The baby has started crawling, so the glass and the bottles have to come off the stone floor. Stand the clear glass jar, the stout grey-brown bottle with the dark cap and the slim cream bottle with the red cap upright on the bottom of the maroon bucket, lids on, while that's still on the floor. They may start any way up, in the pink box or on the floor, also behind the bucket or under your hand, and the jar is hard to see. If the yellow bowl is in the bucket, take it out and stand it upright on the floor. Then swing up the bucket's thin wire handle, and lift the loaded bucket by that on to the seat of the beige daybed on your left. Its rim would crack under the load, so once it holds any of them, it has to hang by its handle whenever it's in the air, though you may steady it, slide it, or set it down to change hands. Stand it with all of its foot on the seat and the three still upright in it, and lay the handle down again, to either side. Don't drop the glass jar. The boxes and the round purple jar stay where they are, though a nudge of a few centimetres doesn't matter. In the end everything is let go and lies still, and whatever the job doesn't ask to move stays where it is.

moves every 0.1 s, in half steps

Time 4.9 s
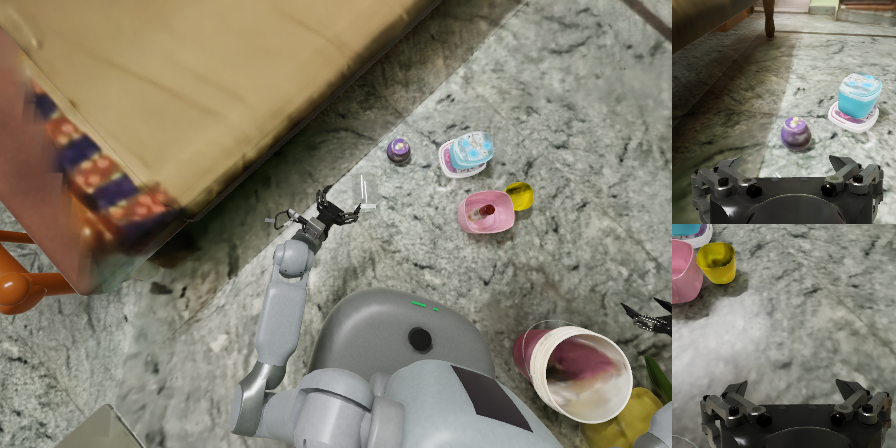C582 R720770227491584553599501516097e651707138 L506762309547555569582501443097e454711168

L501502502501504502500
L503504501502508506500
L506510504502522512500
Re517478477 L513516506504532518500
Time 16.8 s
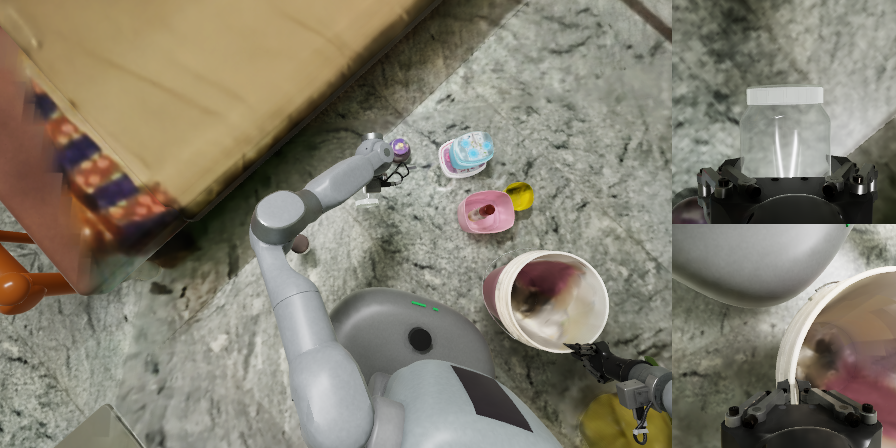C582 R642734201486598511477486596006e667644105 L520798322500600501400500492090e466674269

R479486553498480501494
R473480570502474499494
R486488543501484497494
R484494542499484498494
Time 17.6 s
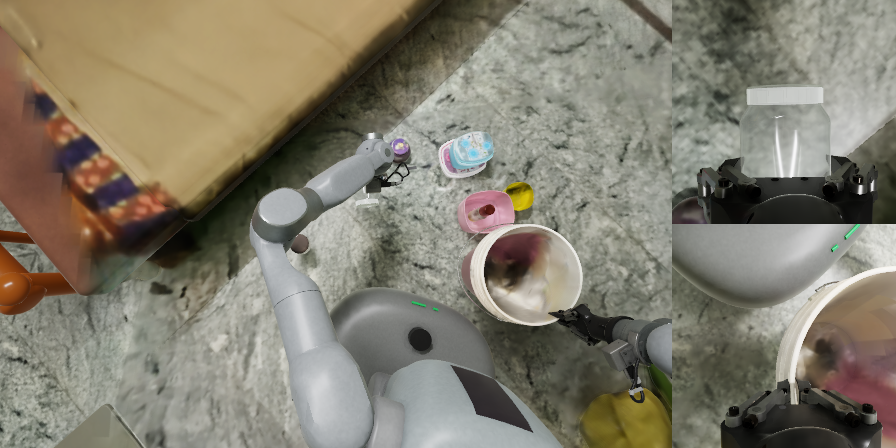C582 R632730222484598507451486586006e683640137 L520798322500600501400500492090e466672270

R471504553500478500494
R462504565500472500494
R479504540499484498494
R477504541499484498494
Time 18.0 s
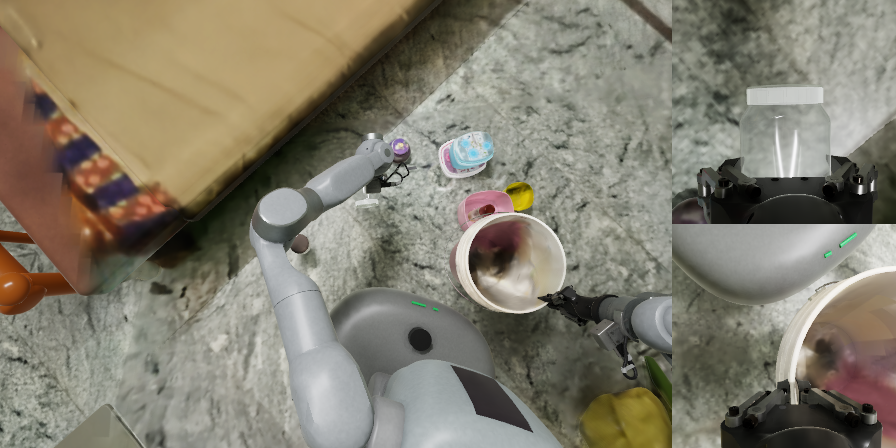C582 R626731231483598504439486578006e686638153 L520798322499600501400499492090e466672270

R466506551499478498494
R455504564500474500494
R455508562500474500494 Le505486507
R454512560500474500494 Le505486509
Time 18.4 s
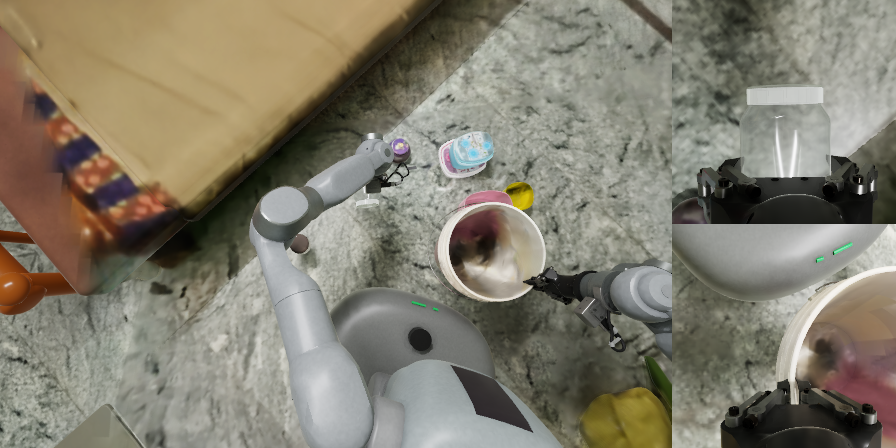C582 R617732242482598501427486566006e685637172 L520798322500600501400500492090e467671271

R455512557500476500494e479480599
R458524554501478497494e475484594
R460536547499478498494
R460542541497478499494
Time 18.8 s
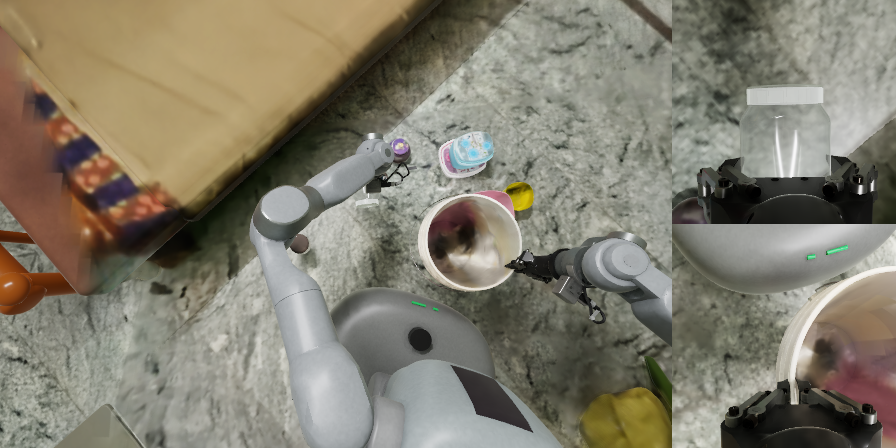C582 R609736251482598499418486555006e681635188 L520798322500600501400500492090e467670271

R461546540499480498494
R463552537501482497494
R461554534500482500494
R476534522500488500494 Le505488507
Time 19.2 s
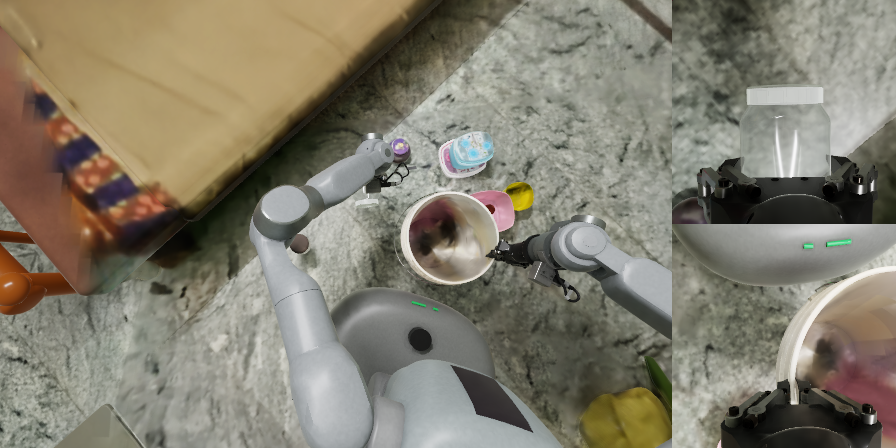C582 R601746258482598496411486543006e675640203 L520798322500600501400500492090e467670271

R479536523499490498494 Le505488507
R473550529499486498494
R462560531500484500494
R477536519500492500494
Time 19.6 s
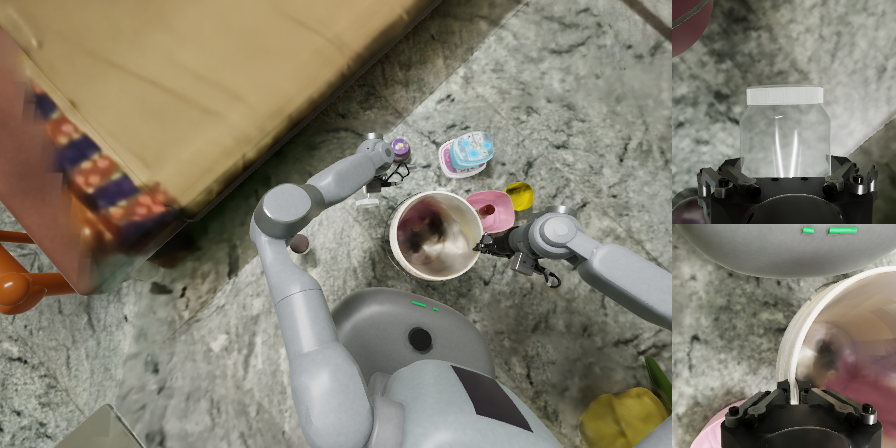C582 R595755263483598495407486534006e669644211 L520798322500600501400500492090e468669272

R491542510499496498494e480508527
R498562507e478514527
R501566502
R502550499
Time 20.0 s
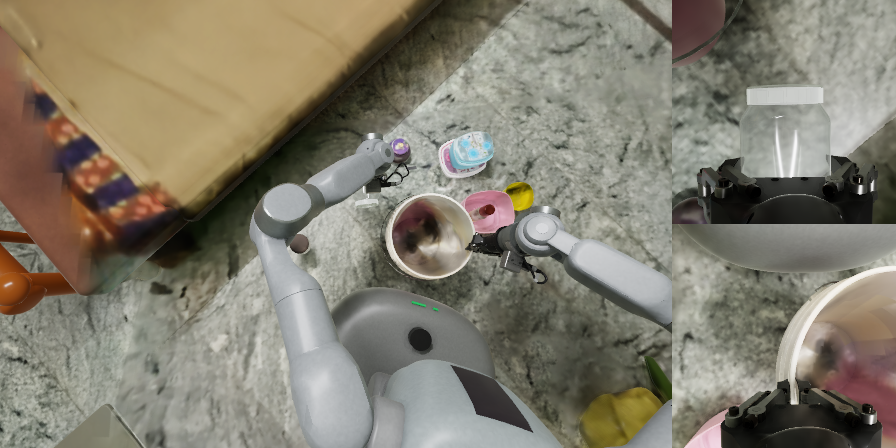C582 R594766264483598494407486533006e666647215 L520798322499600501400500492090e467668272

R500536504
R501528504 L502472499497500499490e491476505
R501522502e487490516 L501444497497498497490e481462505
R501510504e487480518 L502428499493494494490
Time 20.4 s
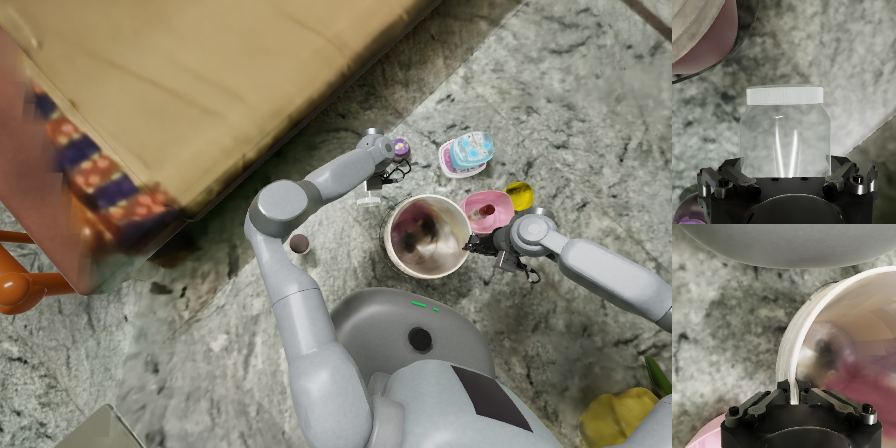C582 R594771264483598494407486533006e664648217 L521791322501600498400501490090e466664272

R503504503 L503430490486490490490
R503502503 L509428490485490488490
L506450500493494492490
R501500504500500500526 L507450495490492491490
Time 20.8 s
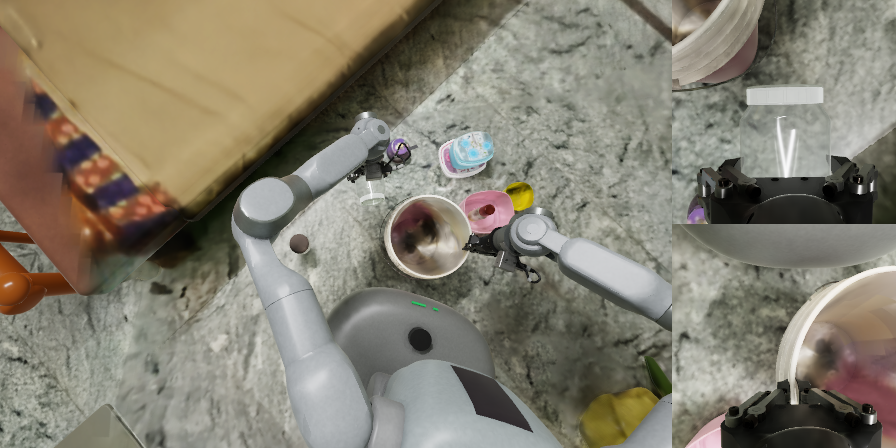C582 R594771264483598494407486533008e663647218 L522779320508599490402507484090e461659272

R501500504500500500526e493484509 L507440485482488487490
R503502501500500500521e493484509 L508424497482486487490
R508506497499500498506 L503454501491492493490
R505504496 L504456499490492491490
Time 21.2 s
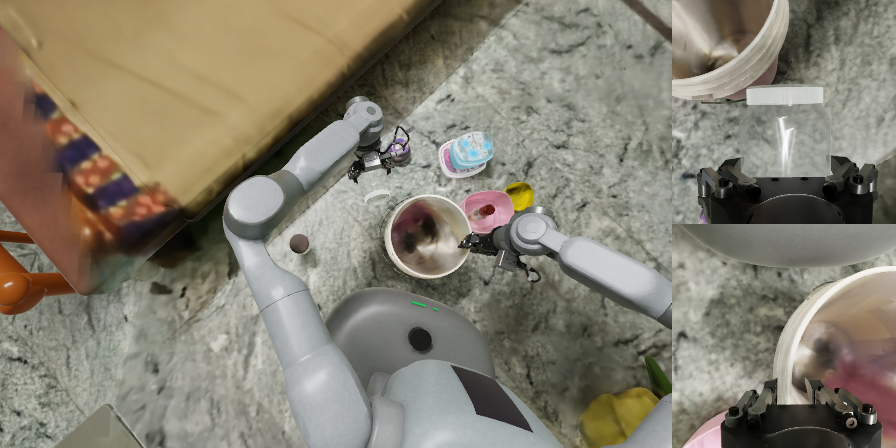C582 R594771265483598494407486533030e663645219 L524767317517596480404512475090e458655271

R504502499 L506442487483490489490
L508424497484486487490
R503490501 L512426493484484485490
R503480503 L513432484479484484490
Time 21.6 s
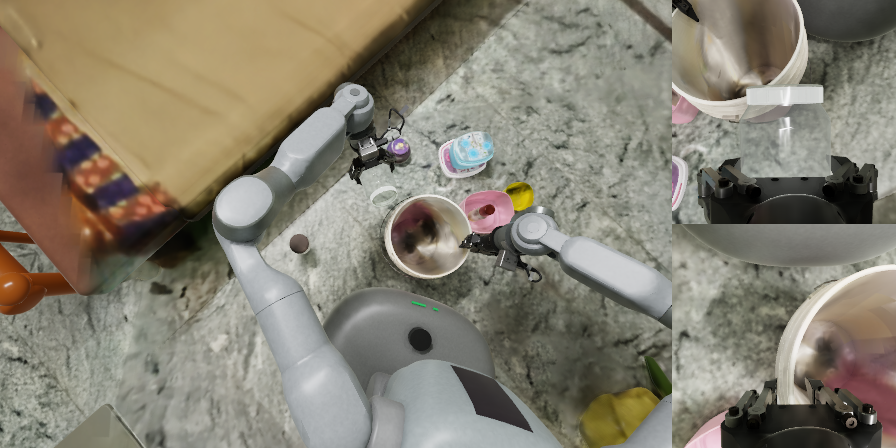C582 R594770265483598495407486533030e663644218 L527753314529591469408517464090e455652270

R502480499e502478499 L514444486482488487490
R499442498503502501505e512456487 L522446479482486485490
R499402498507504502505 L533442462476480481490
R485400501510506503517 L534456460479482482490
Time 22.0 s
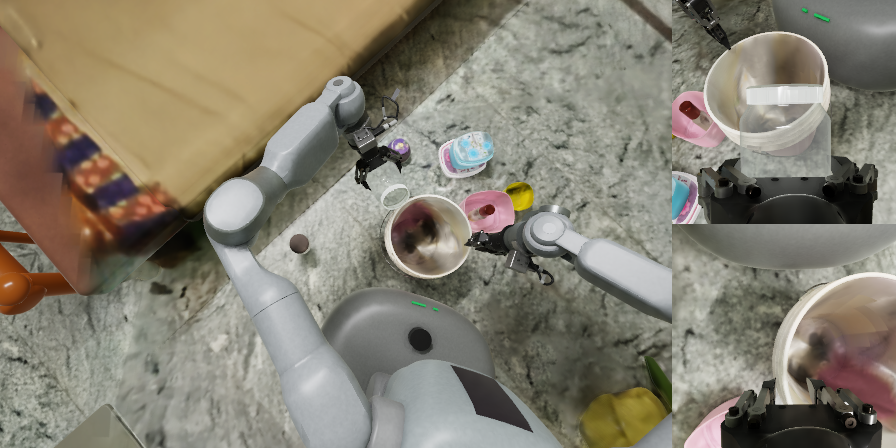C582 R595756266483599498408485535036e666636216 L533742308543581460416521450090e452651269

R472422493510506503515 L534474460482488485490
R465434487508506504510 L533482456482490485490
R475452490506504504500 L523486470488492490490
R476452494508504504515 L524492468488490492490
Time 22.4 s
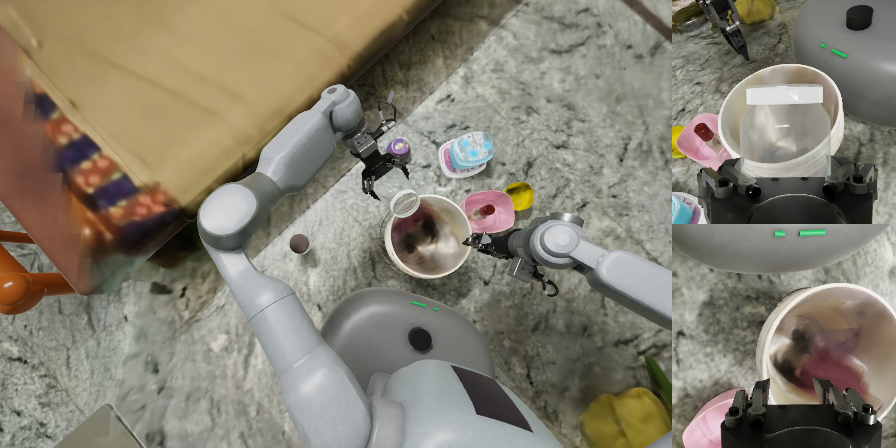C582 R589744265481598505410481538050e668630212 L539739301553572456422521442090e450652267

R471442491508506504515 L539490456485488488490
R463430492510506503510 L544492445482490485490
R475454495507504502500 L529494464488494490490
R474454493508504504515 L529498464488492490490
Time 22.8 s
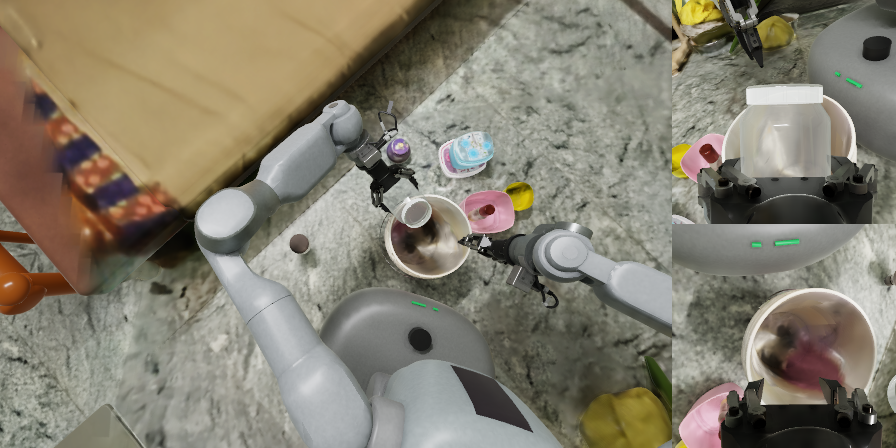C582 R584734264480597511412477541064e669625209 L546738293561563453428521434090e447654265

R473444491508506504515 L541496455484488487490
R465430492510506503510 L544500441481488488490
R474452493507504502500 L530496459486492492490
R474454493508502504515 L528496462488492490490
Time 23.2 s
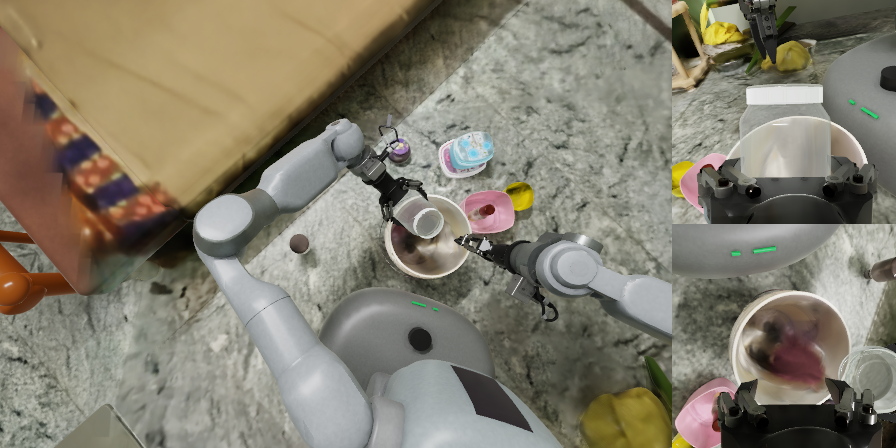C582 R579723263479596518414473544078e669621207 L554737285569554452434519427090e446657263

R471444491508506504515 L539496456484488487490
R467436493510506503511 L541500444482490487490
R474452493507504502500 L531498457488492490490
R483472494503500501506 L524498466488494492490
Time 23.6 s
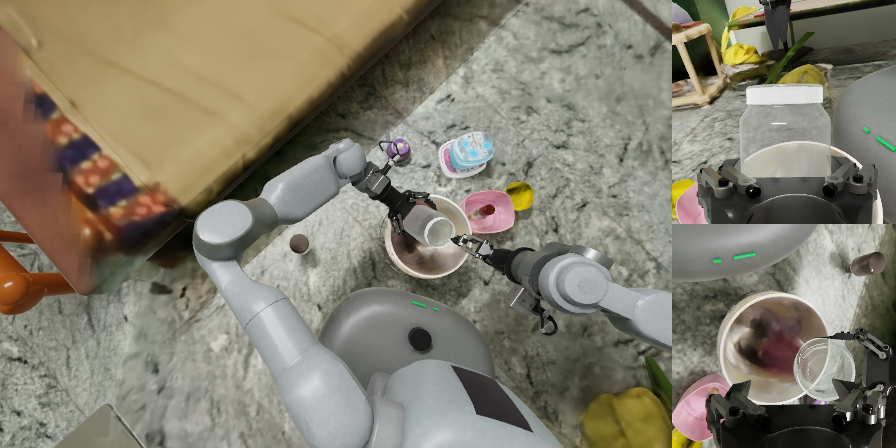C582 R574713262479595524417470546091e669617206 L561737276576543452441516421090e444660261

R490482495503500501506 L522496468489494493490
R492486495 L523498470491494493490e493524486
R492490495 L520496473491496493490e493524486
R495492498 L515496482493496494490
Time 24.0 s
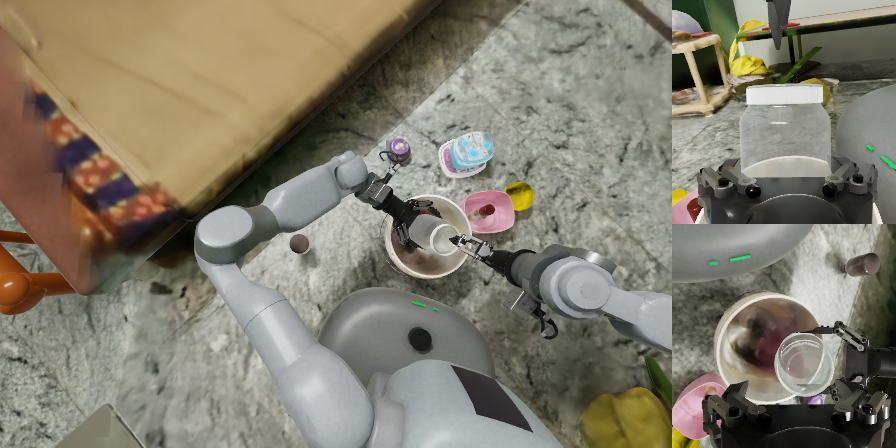C582 R573710262478594525417469546095e669616206 L565738271580537452445513418090e443664259

R495492498501500502500 L514492486496496495490
R495492498 L512494485496498495490
R495494498 L510494488496498495490
R495494498502502499500 L511496490497496497490
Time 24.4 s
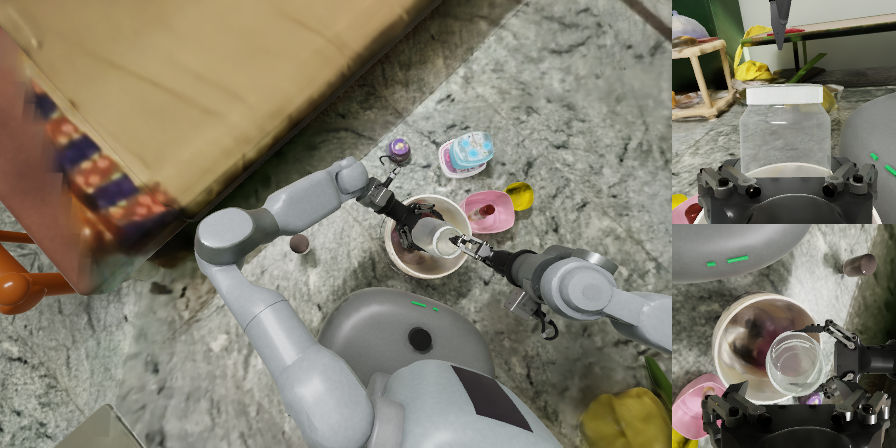C582 R572709262478594525417468546095e669615205 L567738269581535454447512416090e443665259

R495494498 L512494487496498495490
R493496494 L506494487
R497498497 L504496494e495512493
R499500496 L503496497e495510493
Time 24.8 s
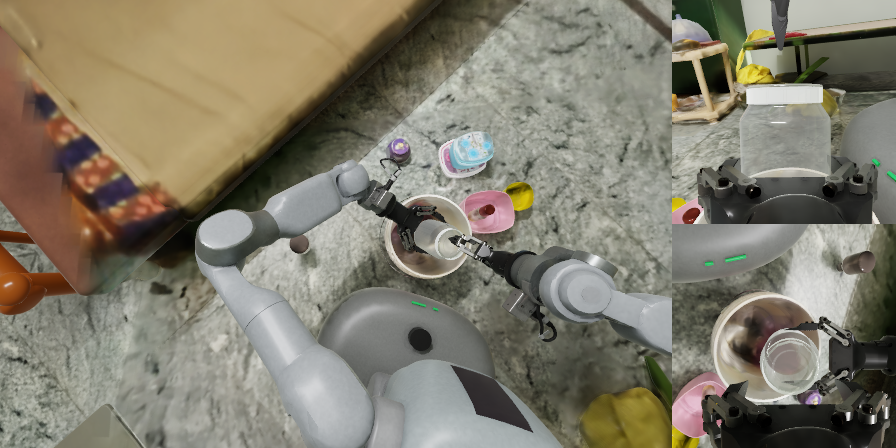C582 R572708262478594526418468547095e668615206 L568737268582533454448512416090e443666258

R499500496 L503496497
R499500496 L501496497
R499500496 L501496497
L501496497
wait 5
R493522505
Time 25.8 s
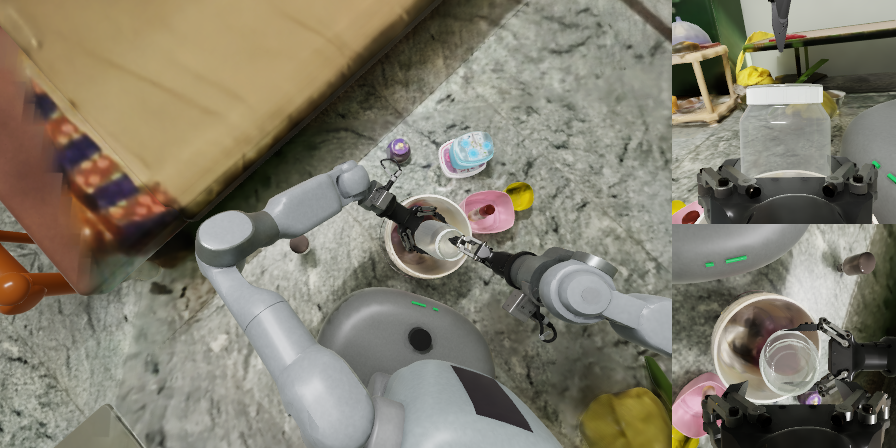C582 R571709262478594526417468546095e668615206 L568737268582532453447512416090e443666258

R488542509
R491544510
R493534509
R493528511
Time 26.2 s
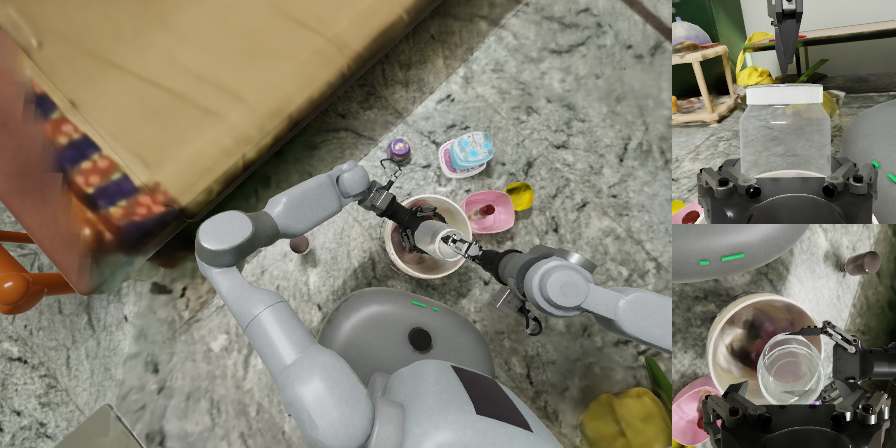C582 R569716263478594526417468546095e666618210 L568737268582532453447512416090e443666258

R495524508
R496520508
R498516507
R498514507
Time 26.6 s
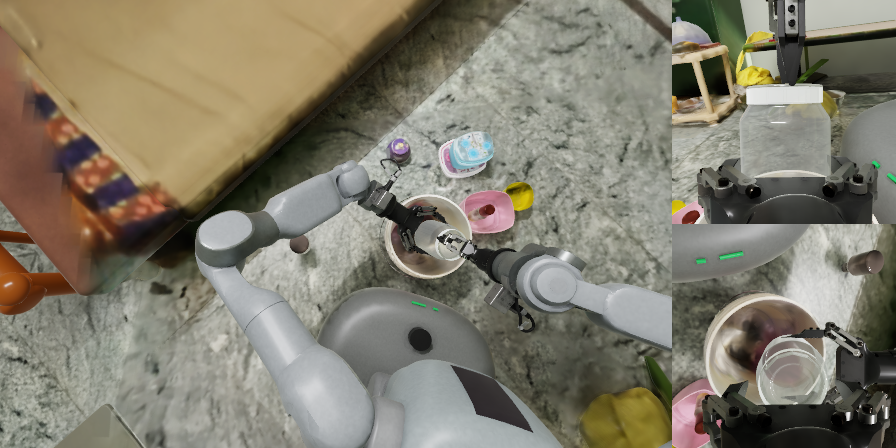C582 R568720264478594526417468546095e665620213 L568737268582532453448512416090e443666258

R498514507
R498514507
R498512507
R498508507500502500460
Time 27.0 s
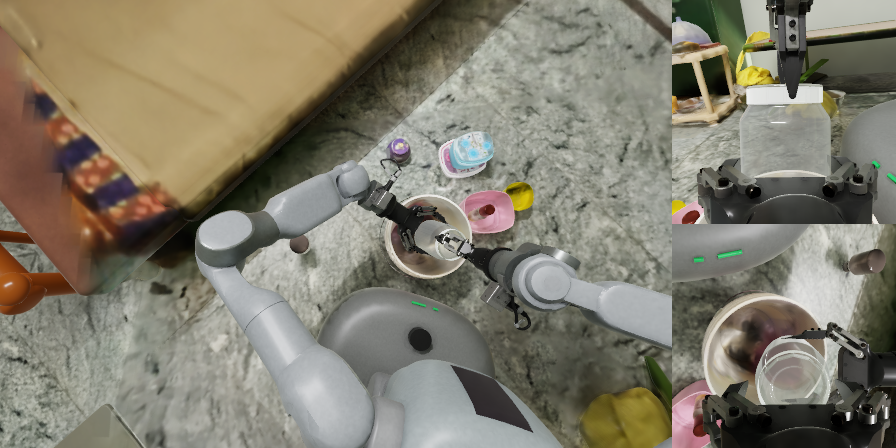C582 R568722264478594525417468546091e664621214 L568737268582532453448512416090e443666258

R500504506500502500460
R501500504500500500460
R503500503500500500460
R503500503500502500460
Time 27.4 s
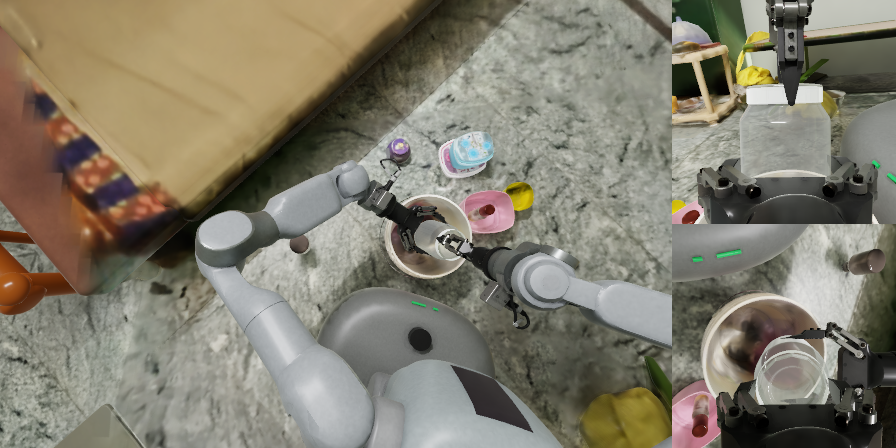C582 R568722264478594525417468546077e664621214 L568737268582532453448512416090e443666258

R503500503500502500460
hold
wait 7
L500500500500498500514
L500500500498498501507
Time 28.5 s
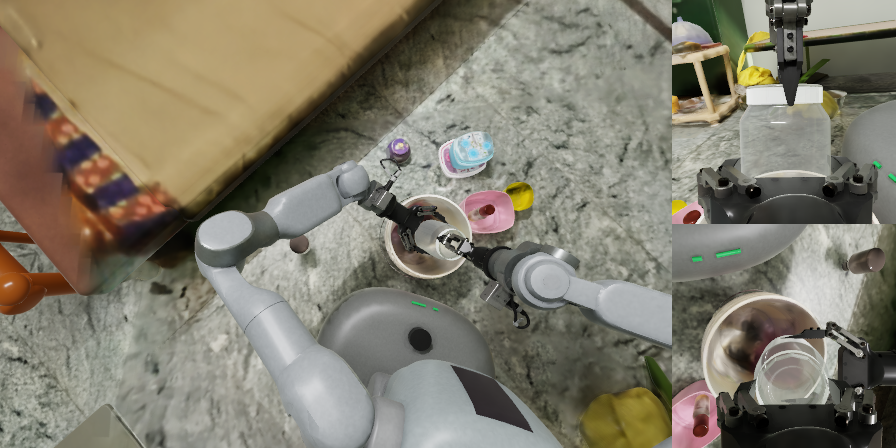C582 R568723265479594525418469547077e664621214 L568736268583532454448512415092e443666258

L499500498498500501506
R491496499 L496510500
R490496497 L496508501
R491498499 L498506501
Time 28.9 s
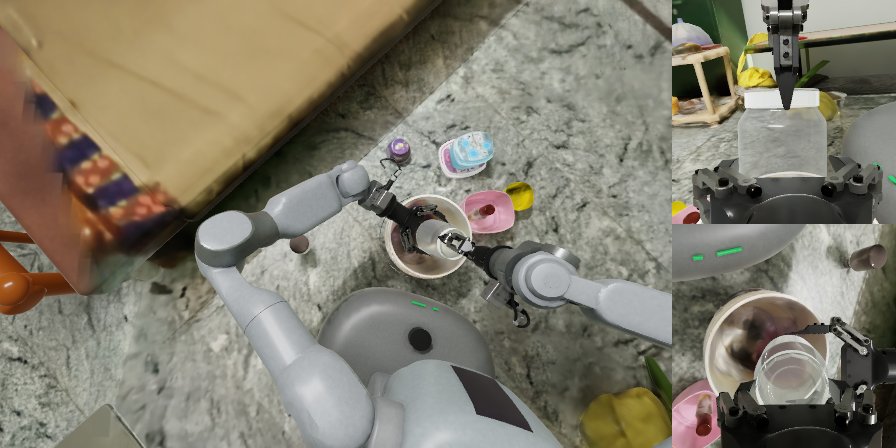C582 R569723265479594525418469548077e664621214 L568736268583532454448512415096e443666258

R493498498 L499504498
R493518498497498497490 L489498506
R490538502493498494490 L481494511
R492550503490500491490 L458486526501496504500
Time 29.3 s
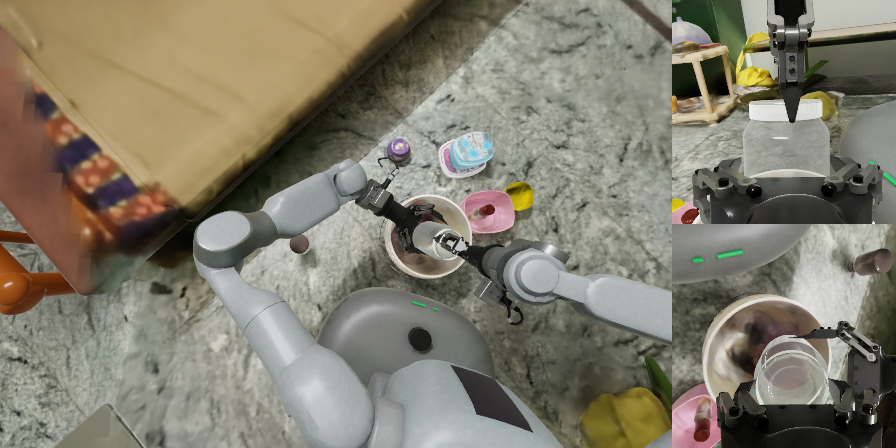C582 R567726265480595523417471547077e662622217 L566736268582532453448511416096e442666257

R493548505490500491490 L442480534503492508500
R492546503491500493490 L437476538501492508500
R496534501493500494490 L459482522500496504500
R496536500492500495490 L456500514501490508500e470488471
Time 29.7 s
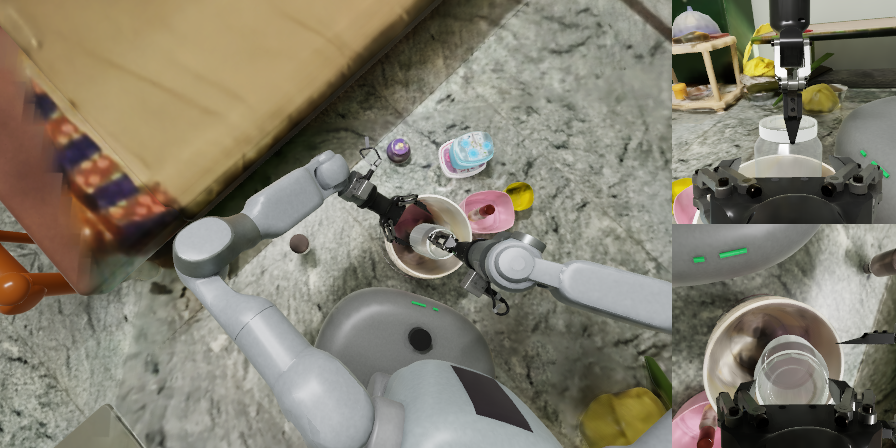C582 R565735266485597518415478548077e655626224 L554733274583537458452509413096e435660253

R494544502491502493490 L441514509501486515500e459484460
R494552500490502491490 L431520509502486516500
R496532501493500494490 L463508503501492508500
R496530501494500496490 L463516499499492509500
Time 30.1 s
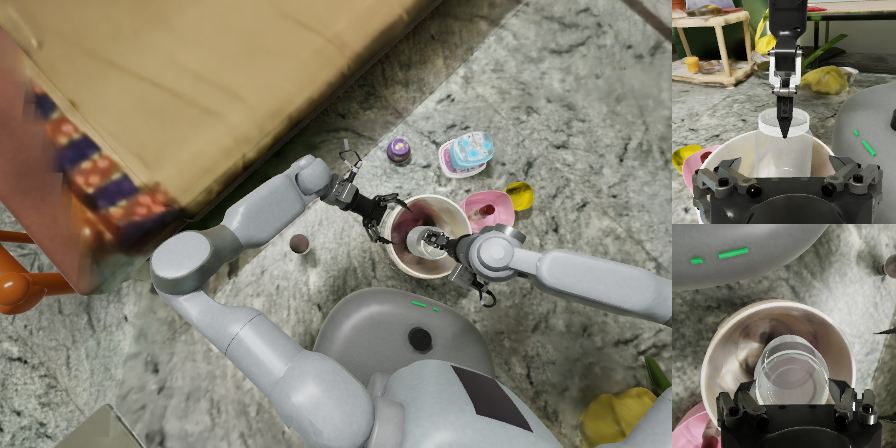C582 R564742266489599513415484549077e650629230 L544737276582545465458505409096e428656246

R494540502492500495490 L450528493499488513500
R493550498489500493490 L434538495500484517500
R496534501493500494490e482534515 L457524493500490511500
R498532501493500494490e485538512 L459522492500492511500
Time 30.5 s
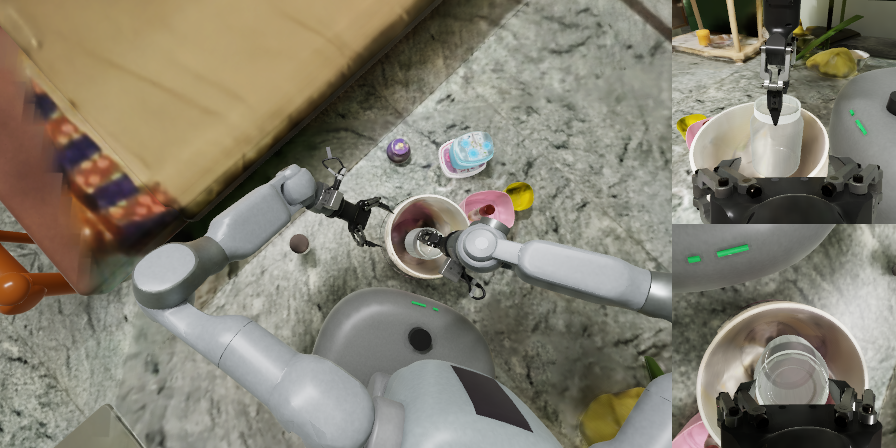C582 R563750266493599507414490550077e645635233 L533743276580553472466501406096e424652240

R494538502494502496490 L447530494501488515500
R492546503493500494490 L435538492500486517500
R498534501494500496490 L458526490500490511500
R498534501494500496490e488538507 L459524492500490511500
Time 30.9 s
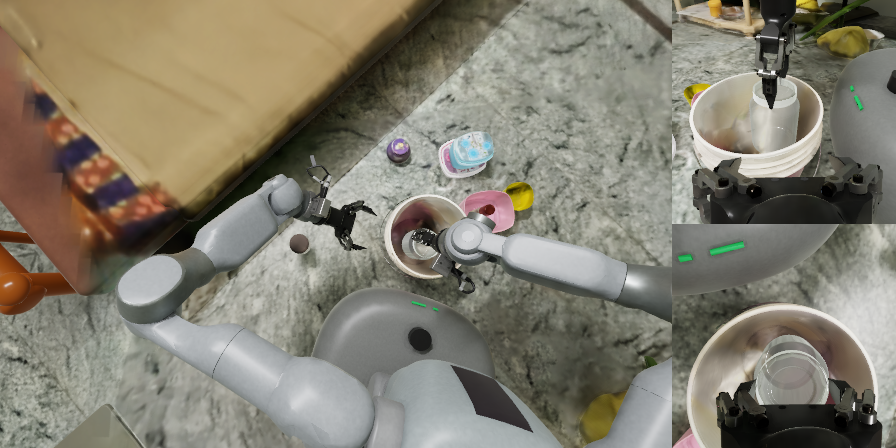C582 R561756266495600504414494550077e641640236 L524748275577560478473499404096e420649235

R499542503496502495490e488546507 L447532494499488515500
R496548500495500498490 L435538492500486517500
R498532501 L457524493500490511500
R501534502497500497490 L457524493500490511500
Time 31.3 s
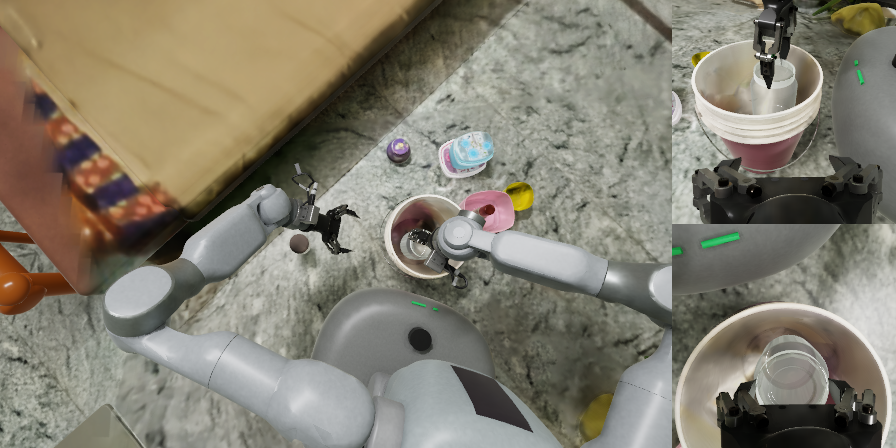C582 R561764267497600501414497550077e638648237 L512755274571569485483497402096e418644230

R498540501496500495490 L447530496500488513500
R499548498496500495490 L434538490499486515500
R500534500e488528502 L457526493500490511500
R502534499e493528498 L457526493498490511500
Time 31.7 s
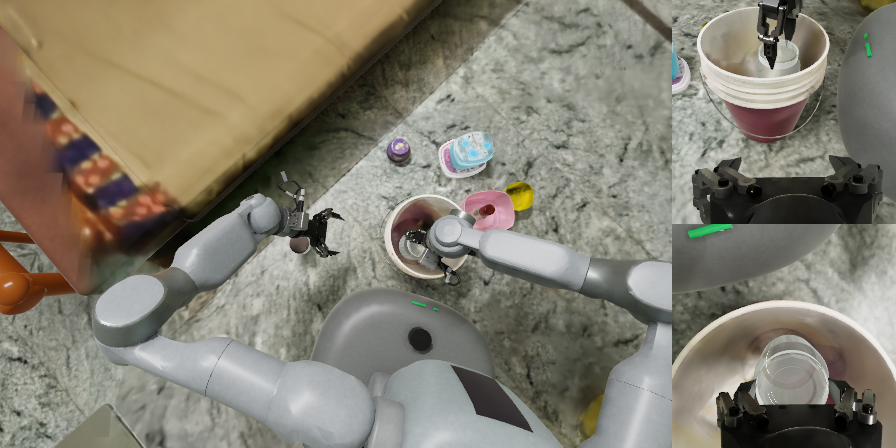C582 R560772267499600499414499550077e635653238 L502762273566575491491496400096e416641227

R502540499 L447530494499488515500
R502548499 L433538493500486517500
R504536499 L457524493500490511500
R504534499 L457526493500490511495
